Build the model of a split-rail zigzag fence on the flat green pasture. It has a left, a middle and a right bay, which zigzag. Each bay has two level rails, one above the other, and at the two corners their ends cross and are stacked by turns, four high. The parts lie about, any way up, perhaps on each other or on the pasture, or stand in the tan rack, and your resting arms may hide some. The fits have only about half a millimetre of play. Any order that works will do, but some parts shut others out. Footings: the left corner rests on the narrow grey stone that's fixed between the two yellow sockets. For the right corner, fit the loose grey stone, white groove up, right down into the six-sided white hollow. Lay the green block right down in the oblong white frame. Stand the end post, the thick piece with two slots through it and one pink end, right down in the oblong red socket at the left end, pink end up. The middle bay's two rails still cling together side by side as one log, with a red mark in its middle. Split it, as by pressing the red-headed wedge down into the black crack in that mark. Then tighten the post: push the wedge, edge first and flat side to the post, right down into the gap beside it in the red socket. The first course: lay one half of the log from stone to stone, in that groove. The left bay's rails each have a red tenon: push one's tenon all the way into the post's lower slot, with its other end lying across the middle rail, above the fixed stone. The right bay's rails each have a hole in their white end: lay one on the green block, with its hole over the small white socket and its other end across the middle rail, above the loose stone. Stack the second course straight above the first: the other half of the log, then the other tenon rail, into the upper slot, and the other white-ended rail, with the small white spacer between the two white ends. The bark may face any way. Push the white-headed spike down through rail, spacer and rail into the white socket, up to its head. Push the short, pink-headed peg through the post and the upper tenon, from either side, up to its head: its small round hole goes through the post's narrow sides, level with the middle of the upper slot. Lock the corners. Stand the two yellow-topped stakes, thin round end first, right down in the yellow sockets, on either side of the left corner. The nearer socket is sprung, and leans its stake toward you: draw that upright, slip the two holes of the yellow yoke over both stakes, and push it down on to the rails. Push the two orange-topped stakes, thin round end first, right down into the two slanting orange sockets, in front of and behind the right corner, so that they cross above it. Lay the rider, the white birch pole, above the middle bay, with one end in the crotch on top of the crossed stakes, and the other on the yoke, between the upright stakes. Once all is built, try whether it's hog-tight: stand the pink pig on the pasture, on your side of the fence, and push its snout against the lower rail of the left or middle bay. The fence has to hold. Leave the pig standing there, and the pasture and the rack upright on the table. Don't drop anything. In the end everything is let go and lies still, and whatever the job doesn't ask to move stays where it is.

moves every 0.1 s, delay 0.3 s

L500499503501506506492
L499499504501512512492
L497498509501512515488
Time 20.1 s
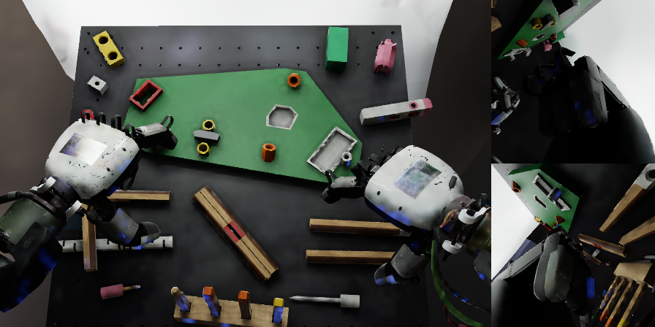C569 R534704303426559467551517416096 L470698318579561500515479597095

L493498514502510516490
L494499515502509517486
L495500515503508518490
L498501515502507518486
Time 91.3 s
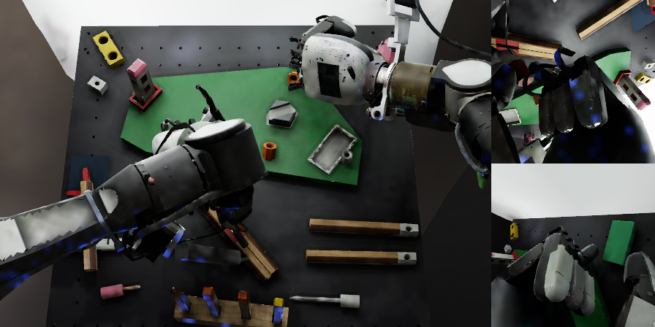C569 R532708371502594534600501490036 L491702311544587478443546568015

L501505502
L501506502
L501506501
L501505502
L502504502
L502505502
L501506500
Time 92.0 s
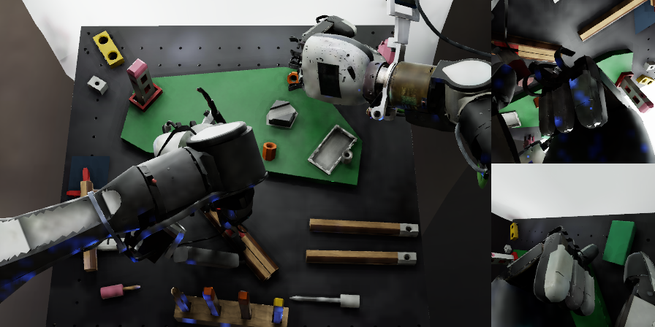C569 R532708371502594534600501490036 L491704311543587478443546568015

L500506500
L500507500
L504506503
L508504507
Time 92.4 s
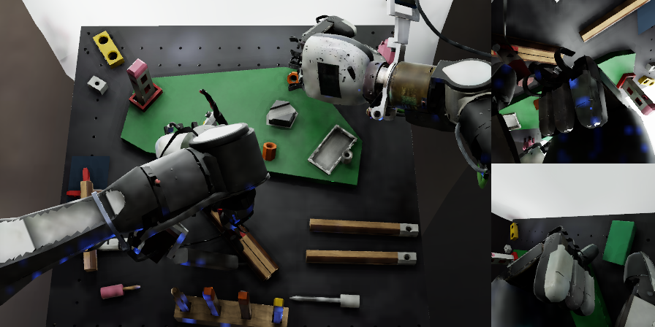C569 R532708371502594534600501490036 L491705311543587478443545568015

L512499510
L515498511
L516497512
L516497512
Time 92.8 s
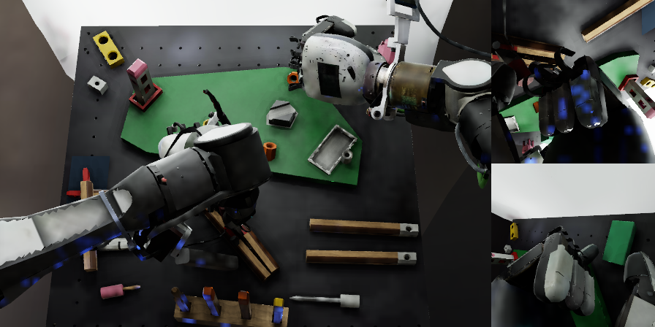C569 R532708371502594534600501490036 L492707312543588478442545568015

L508484506
L500472500
L498477500
L497489502
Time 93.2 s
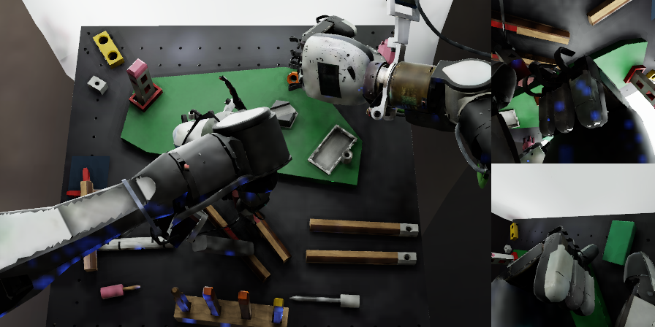C569 R532708371502594534600501490036 L496707316543588478442545568015

L498497501
hold
hold
hold
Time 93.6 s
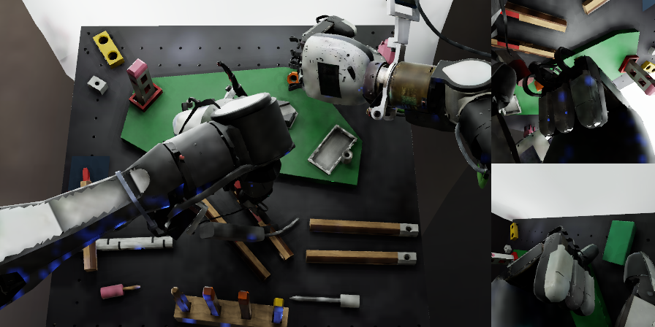C569 R532708371502594534600501490036 L497700316544587479443545568015

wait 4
L488494507503498502490
L476487513507496503490
L472485516508494503490
L469487518507494502490
L468491519506495502490
L466492521506496502490
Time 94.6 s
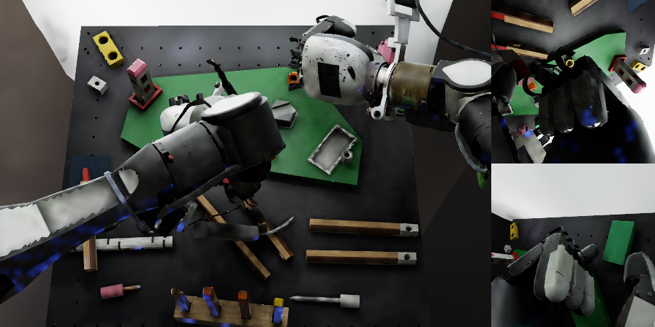C569 R532708371502594534600501490037 L492698319542590484440540569015

L475494516505497501490
L476496517505496501490
L473497520505496501490
L470497524506496502490
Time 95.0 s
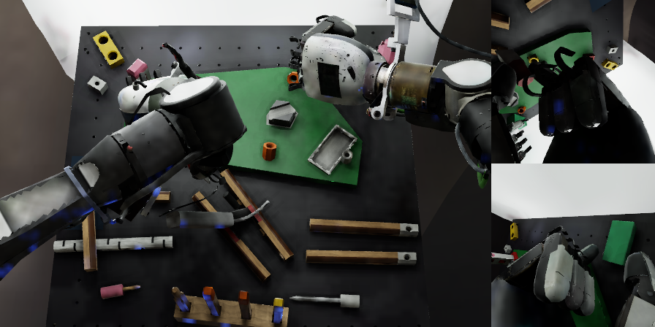C569 R532708371502594534600501490037 L480694326539592494435533568015

L475498518505496502490
L476500520504496502490
L476503524505496502490
L473504528506495502490
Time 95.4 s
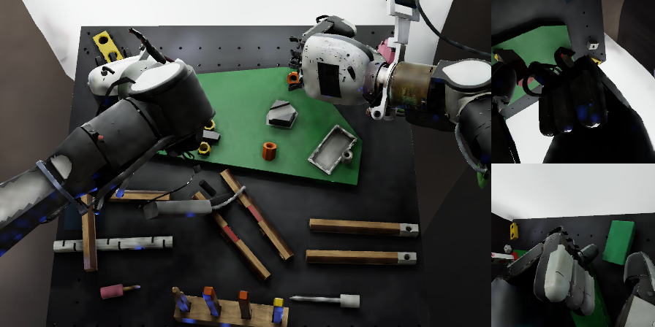C569 R532708371502594534600501490037 L473693332538592500432528568015

L480503519504497501490
L486505518504497501490
L490507519505497502490
L491508519505497502490
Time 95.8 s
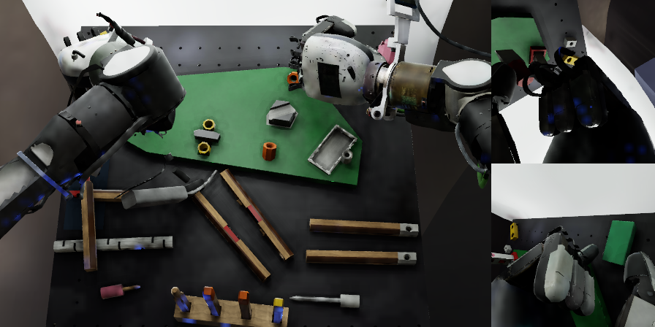C569 R532708371502594534600501490037 L463693342535593509428521566015

L494507515503497502490
L497506512503498501490
L500505510503499501490
L502506508502499501490
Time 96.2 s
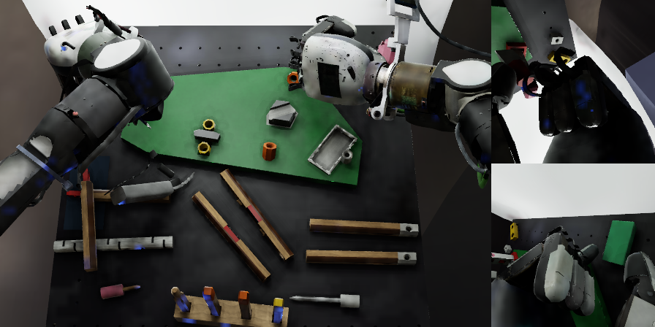C569 R532708371502594534600501490037 L458695348533593516425516564015

L502506507
L503506507502499501490
L503506507503499501490
L502505505
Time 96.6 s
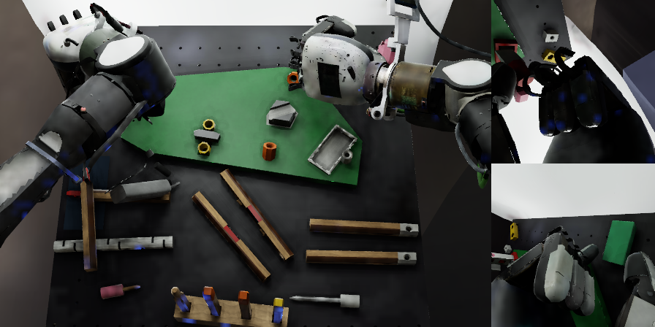C569 R532708371502594534600501490037 L457697352531593520423513562015

L502503503
L501501502
L501501501
L502501501
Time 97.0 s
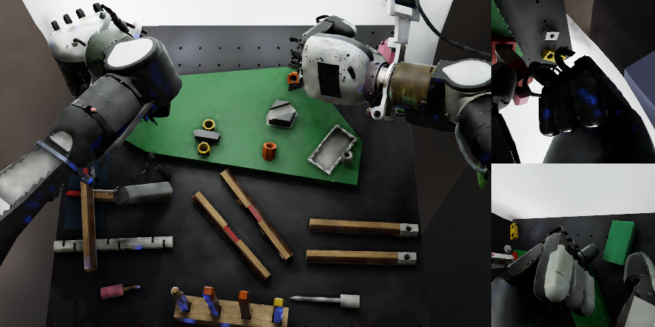C569 R532708371502594534600501490037 L458699354530593522422511562015

L502501501
hold
hold
hold
hold
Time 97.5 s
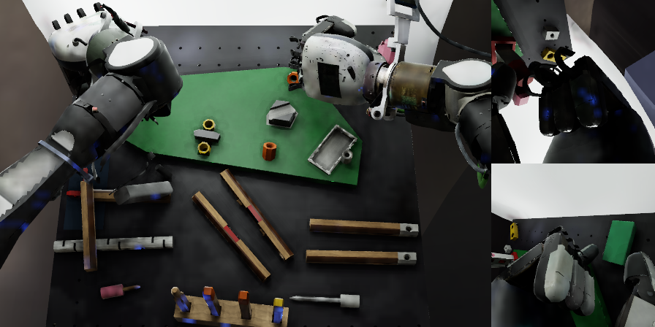C569 R532708371502594534600501490037 L458699354530593523422510562015

hold
L500503500
L500506500
L500507500
L499506500
L498504501
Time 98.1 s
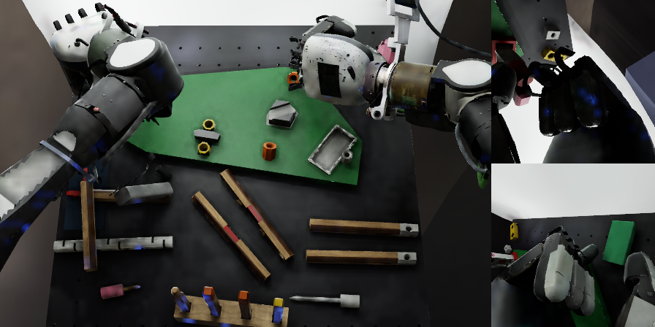C569 R532708371502594534600501490037 L458699354530592523422510562015

L497502502
L499502501502500502490
L501502498503500504490
L502502497503500506490
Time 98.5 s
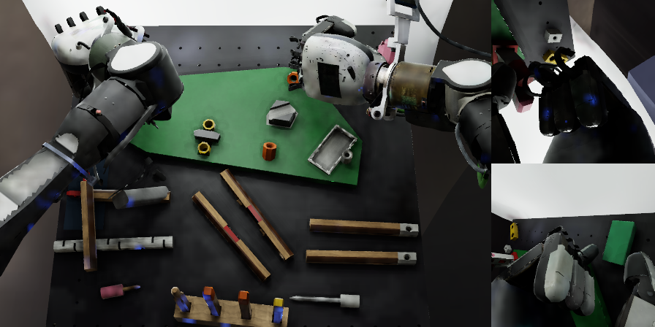C569 R532708371502594534600501490037 L458701355530592523422510562015

L503502496503500506490
L502504498502500504490
L501506499
L500504500
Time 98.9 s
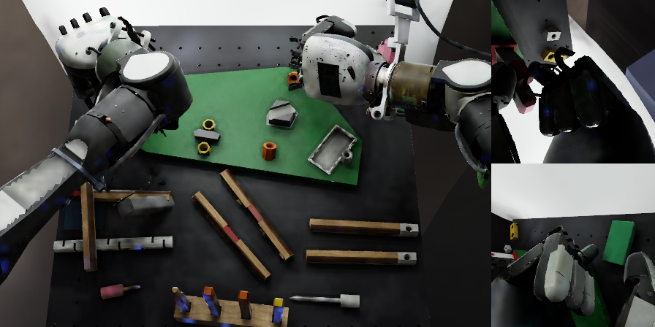C569 R532708371502594534600501490037 L458702355526593527422504562015

hold
hold
hold
L501503500
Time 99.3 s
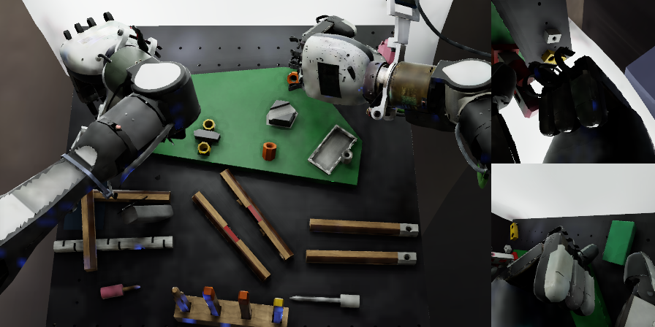C569 R532708371502594534600501490037 L458704354524593528422501562015

L501506500
L501507500
L501507499
L502507500
L502508500
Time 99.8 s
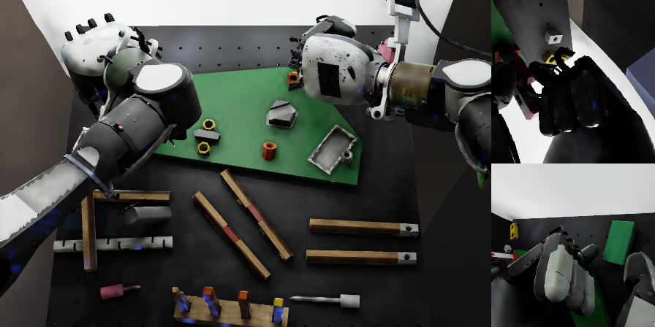C569 R532708371502594534600501490037 L459705355523593528421501562015

L502505499
L501503499
L501502499
L501502499
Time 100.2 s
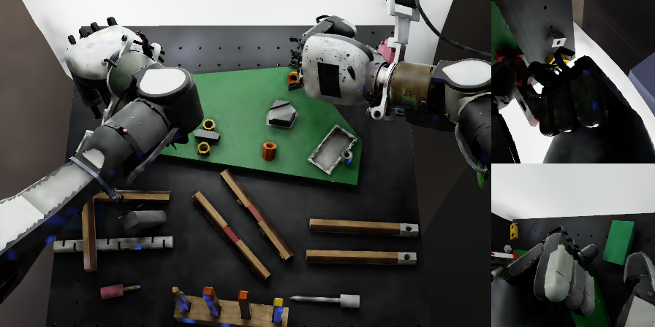C569 R532708371502594534600501490037 L459707355523593529421500562015

L501502499
L501502499
L501502499
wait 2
R500502500500500500496
R500504501
R500507501
R500508501
R499508500
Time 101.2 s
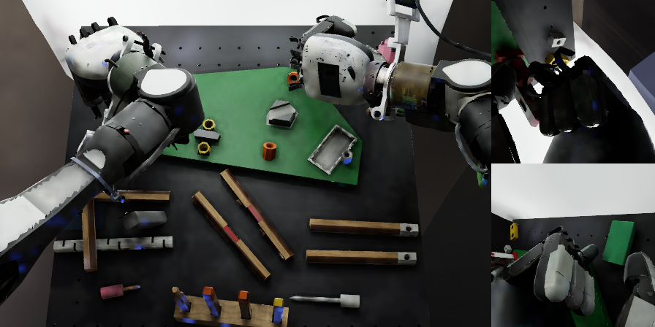C569 R532709372502594535599501490037 L459707355523593529421500562015

R499508501
R499508501 L499499501
R499508501 L499498501
R499506500500499500465 L499498501500500500518
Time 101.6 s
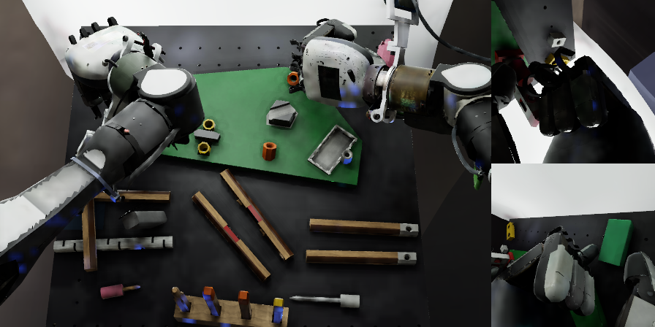C569 R532711372502594535599501490037 L459707355523593529421500562015

R499503500500499500465 L499498501501500500518
R500501500500500500477 L499498501501500500513
R499500500500500500478 L498497501500500501507
R499500500500500500478 L498494503501500501505
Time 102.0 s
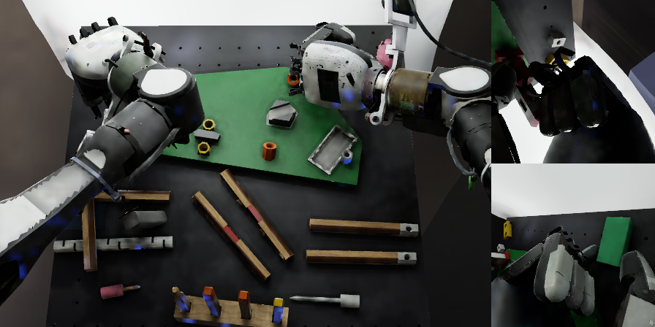C569 R532713372502594535600501491028 L459707355523593529421500562017

R500500500 L499495503501500500505
L499497502
R500494500 L498492502
R500488500 L499488501
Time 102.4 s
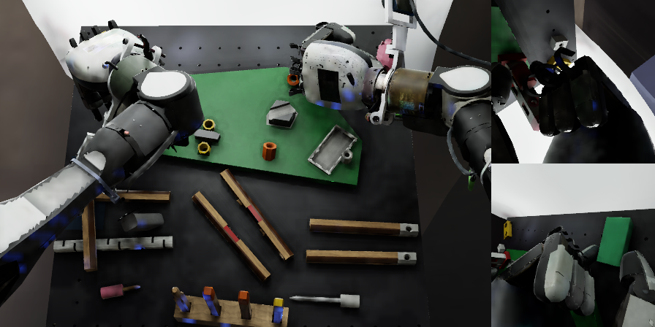C569 R532713372502594535600501491028 L459708354523593528421501562021

R500484499 L499481501
R501480501 L498476501
R504485502 L498483501
R505492502 L498492501
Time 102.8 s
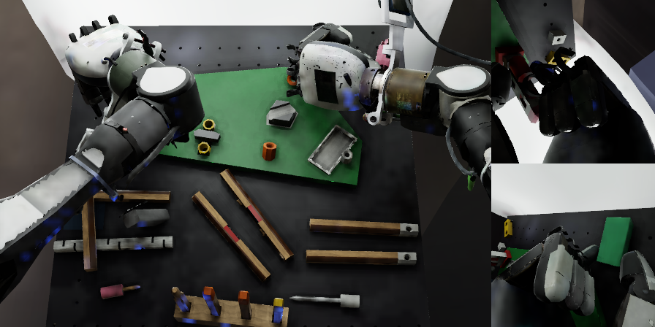C569 R531713372503594534600500491028 L459706355524593528422501562022

R504498501 L499498500
R502499501
R501499501
hold
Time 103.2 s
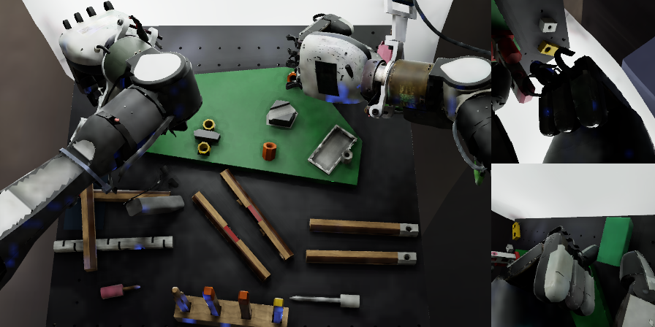C569 R531708372501594535600502491028 L459699356524593529422500562022

hold
R499493492498505499490 L497498495501508499500
R498487483496510498490 L494495492502516497500
R496483472497511498490 L490494489502517497500
R495483466498512498490 L486494487502515497500
R497487466498511498490 L488495488502512498500
R496490465500509499490 L492496487502512498500
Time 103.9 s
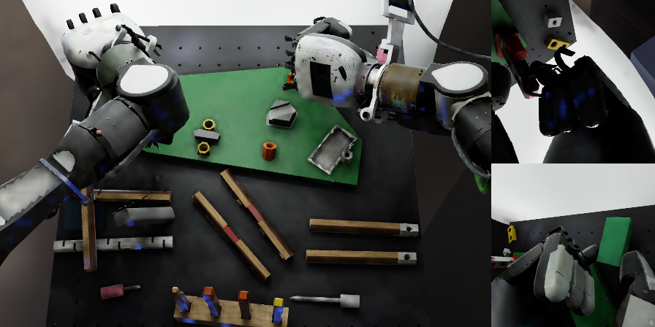C569 R530706368507595530598499482028 L460698354530591527431502572022

R496491463500509499490 L495497486501513498500
R496494461499510499490 L496498485501514498500
R497495472501509498490 L497498481501516498500
R497496481501508499490 L498499476501518498500
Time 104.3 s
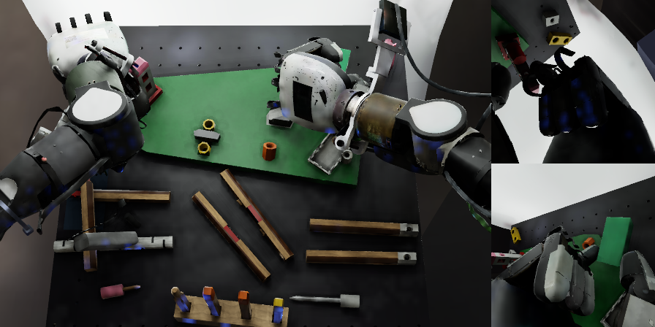C569 R528703357512595527595496469028 L458696350536590524443501582022

R497498476502510500490 L501500474500519498500
R497499469503512500490 L502501474500518498500
R494498473503508499490 L501500481500512499500
R494504476501508500490 L504502479499513499500
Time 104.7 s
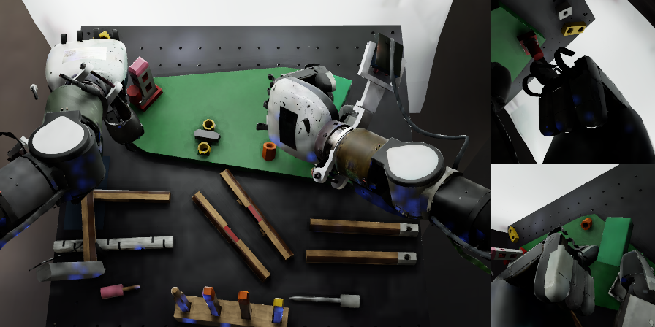C569 R526702346517596523590494457028 L459696343544588516463501593022

R496506481502511501490 L509503476499518498500
R497506485503510500490 L513505472498521498500
R494505487502506500490 L513505471497520498500
R493503491 L515505473497520498500
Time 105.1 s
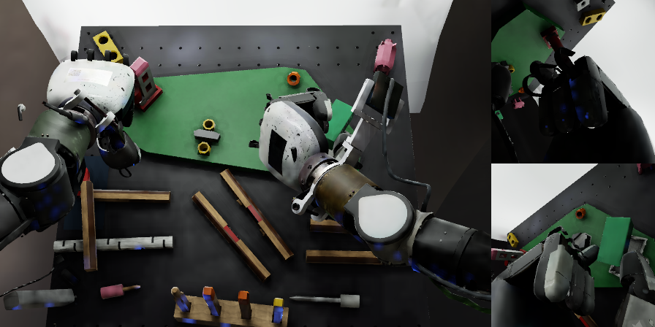C569 R526701336521595523581497442028 L461696334549587504487502599022

R496502496 L517506473497520498500
L519507475497520497500
L520507475496520497500
L518507478497519497500
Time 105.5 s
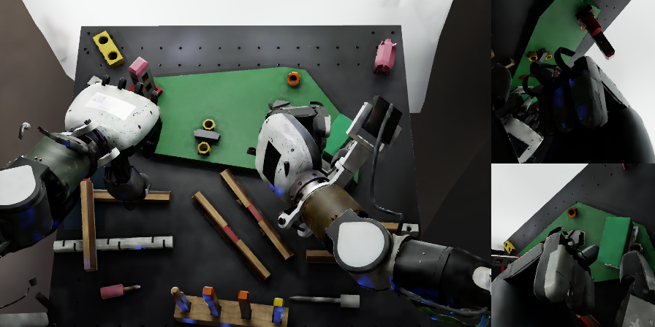C569 R525703332522595523576498435028 L467698323550586488515505599022

L519506481496517496500
L517507484497516497500
L516507485496516498500
L516507486496517499500
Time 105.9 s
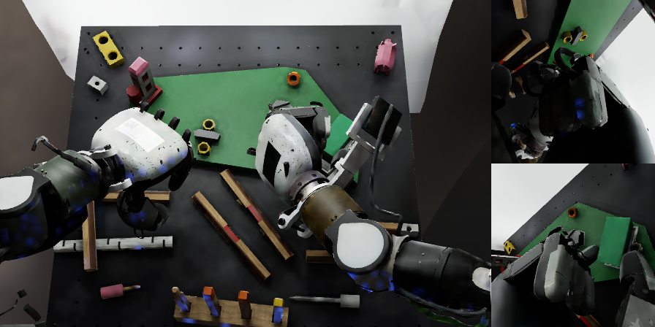C569 R525703332522595523576498435028 L474700314548584473539507592022

L514506489498516499500
L511504493498511498500
L509503494498509498500
L508503496499509499500
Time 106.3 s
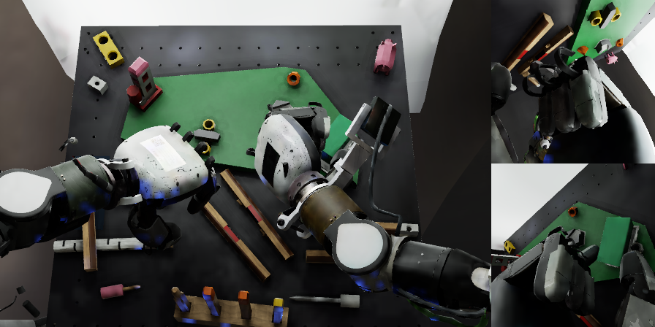C569 R525703332522595523576498435028 L480703307542580458560510579022

L508503496499509499500
L507503496499508498500
L507503496498509498500
L507503496498510498500
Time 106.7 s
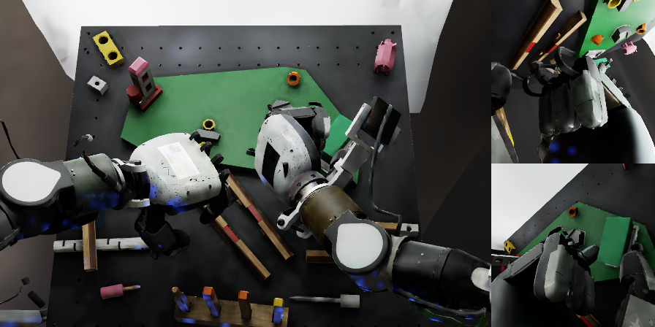C569 R525703332522595523576498435028 L483703305538579451570510571022

L507503497498511499500
L506502498499507499500
L503502500
L502500500
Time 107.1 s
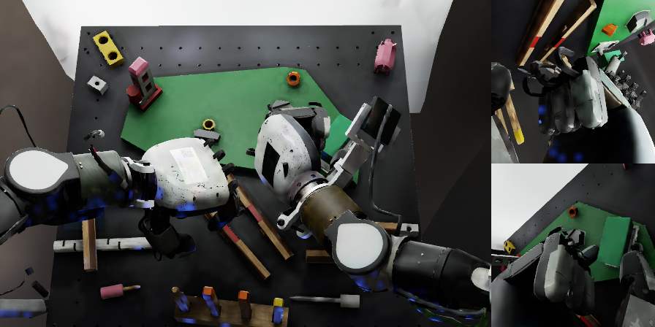C569 R525703332522595523576498435028 L485704303534577446577509563022

hold
hold
R500504500
R501508501
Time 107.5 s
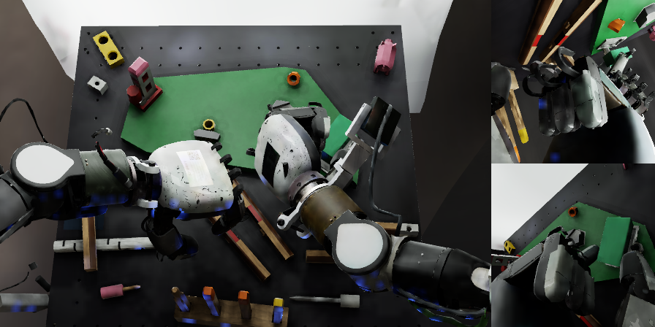C569 R525703332522595523576498435028 L486705302531577444581509558022

R500511500
R501510501
R501508501
R500507501
R500508501
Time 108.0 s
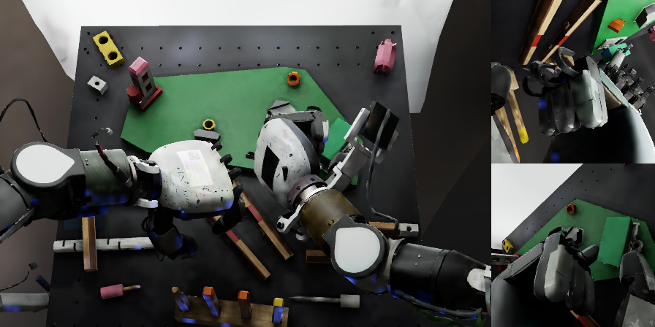C569 R525706332522595523576498436028 L486705303531577444581509558022

R500508501
R500505500
R500503500
hold
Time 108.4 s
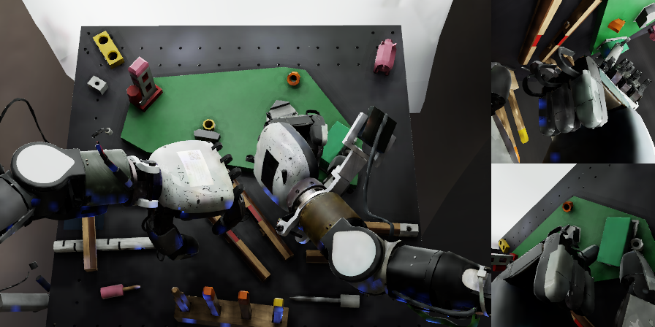C569 R525709332522595523576498435028 L486705303531577444581509558022

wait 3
R500500500500500500517
R500500500500500500517
R500500500500500500512
R500500500500500500508
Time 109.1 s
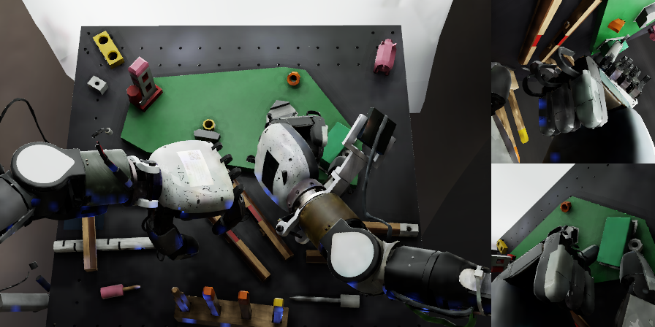C569 R525710332522595523576498435028 L486705303531577444581509558022

R500500500500500500506
R500500500500500500505
R500500500500500500505
hold
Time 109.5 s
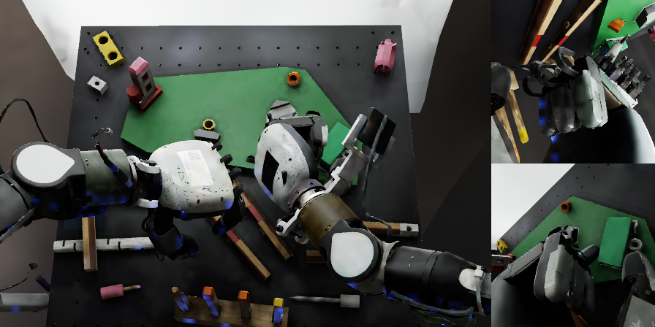C569 R525710332522595524576498435032 L486705303531577444581509558022

R500497500
R500495501
R500493501
R500491501
R500484500
R501476500
R504480498498506506500
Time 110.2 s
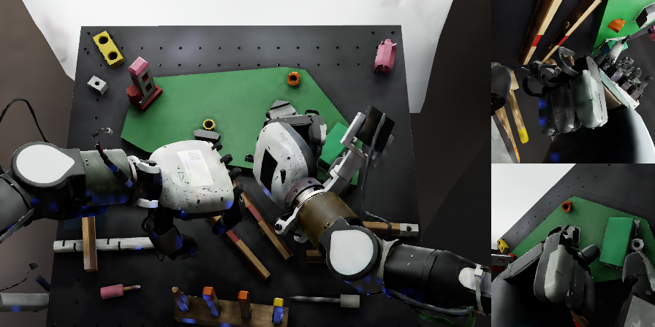C569 R524709332522595523576498435033 L486705303531577444581509558022

R506487496495510512500
R508493494494512514500
R510495493494512514500
R511496492494511513496
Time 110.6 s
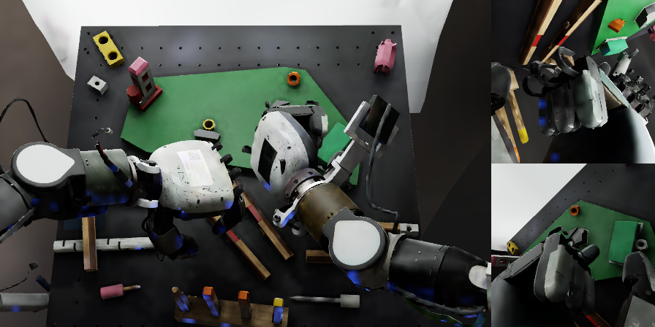C569 R524702332518596520574500433033 L486705303531577444581509558022

R512497491494511513500
R513498489494512513500 L511502510
R514499489494512513500 L522504519
R514500488494511513500 L530509525
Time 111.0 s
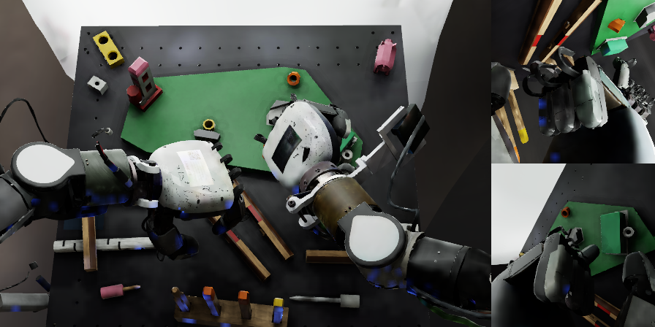C569 R526702328500600509562507422033 L486705303531577444581509558022

R515501488494511513500 L533513524
R512501492496507507500 L523510514
R512502492496507507495 L518510509
R510504489495509511495 L515511509
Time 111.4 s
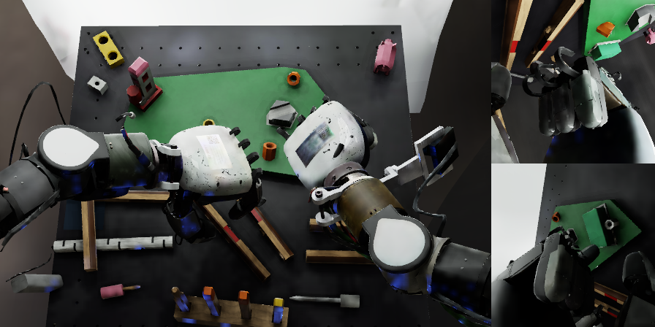C569 R529702323479598501546511412033 L492707309531577444581510558022

R513505486494511512494 L512511510
R515505487493511512500 L510509506
R515506487493511513500 L506506502
R515506488494511512500 L503503500
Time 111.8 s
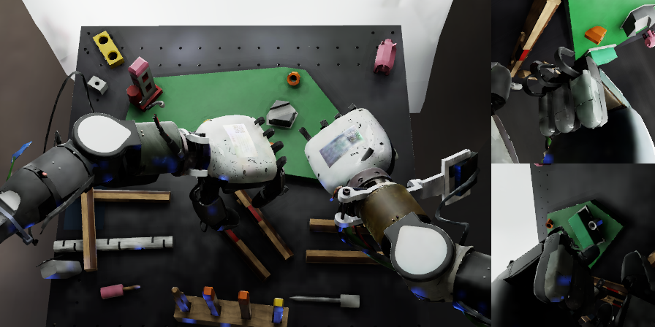C569 R531704319464593498534510406031 L499710314531577444581509558022

R515507488494511511500
R512507489494510511500
R510505493496506506500
R509505495497506505500
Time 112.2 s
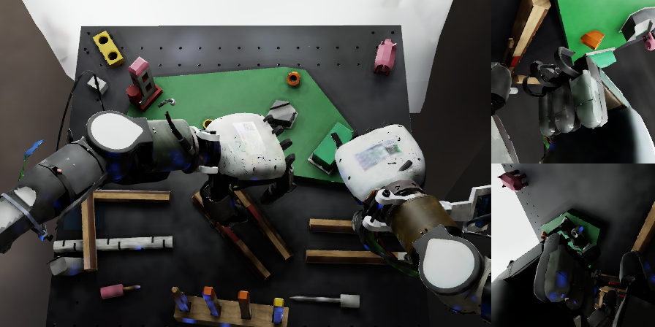C569 R535707314445584496516506402028 L501712315531577444581509558022

R506504495496507508500
R507505494496506507500
R507503497498504504500
R506504497498505504500
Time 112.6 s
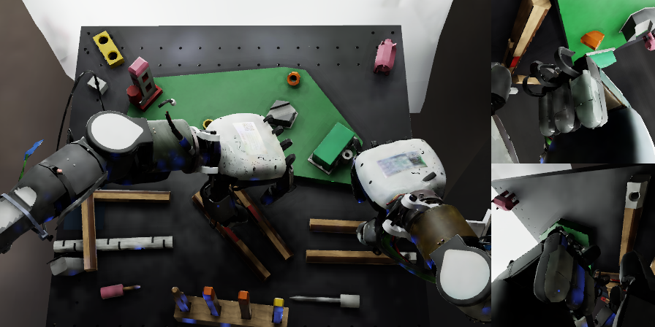C569 R537709311434575497506501400028 L501712315531577444581509558022

R505505497497506507500
R506506497496507508500
R508504499497505503500
R507502501
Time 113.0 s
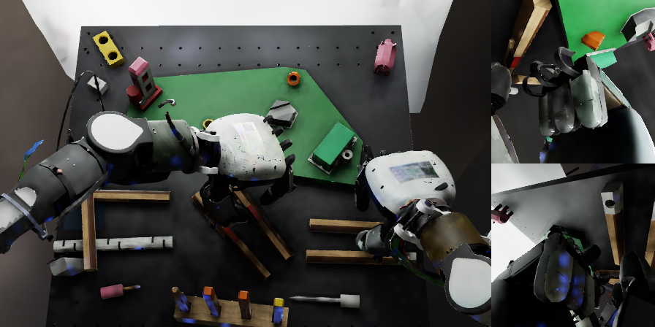C569 R537711308426568499499497400028 L501712315531577444581509558022

R504500502
R502499501
R502499501
hold
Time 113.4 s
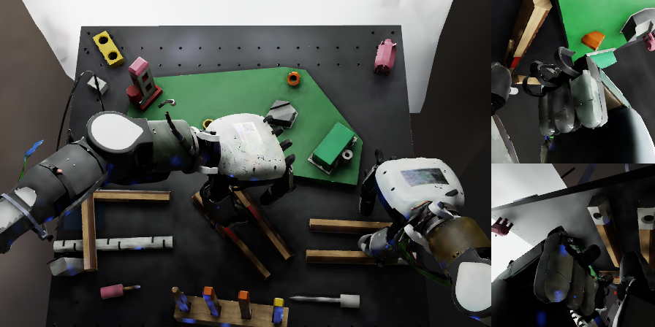C569 R538712308423564501494493400028 L501712315531577444581509558022

hold
hold
hold
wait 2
L500504500499499500500
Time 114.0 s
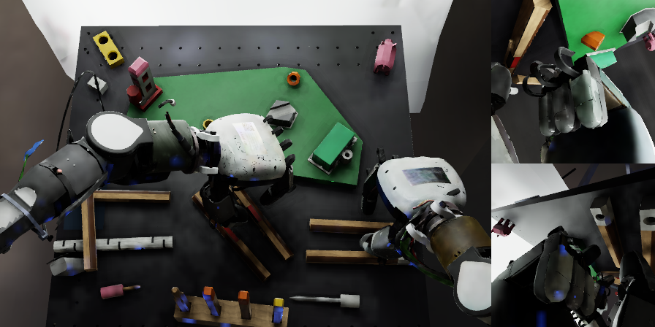C569 R539712308423564501493493400028 L501712315531577444581509558022

L500508499
L500512498
L501513497
L501511498
L502510498
L501506498500500501495
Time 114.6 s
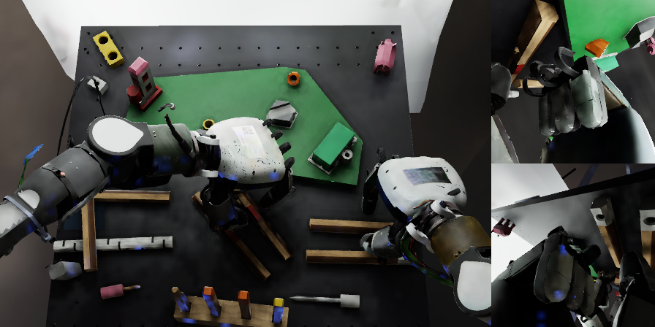C569 R539712308423564501493493400028 L501715314532576443581509558023

L501506498501500502495
L501506498501501502493
L501505499501501502493
L500505499501501502493
